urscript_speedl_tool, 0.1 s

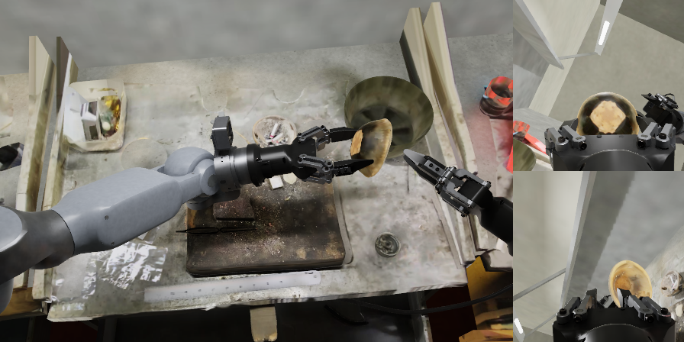R 204 592 345, -73 2 68, 26 93 24, 31. L 152 637 394, 98 -20 4, -5 -42 -90, 86. Camera 864, -3 87 48, 100 4 0

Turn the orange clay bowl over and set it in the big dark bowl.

speedl(in_tool([0.000, 0.000, 0.000, 0.00, 0.00, 0.00]), a=5) # right
rq_move(170) # right
speedl(in_tool([-0.002, 0.004, 0.000, 0.00, 0.00, 0.00]), a=5) # left
rq_move(128) # left
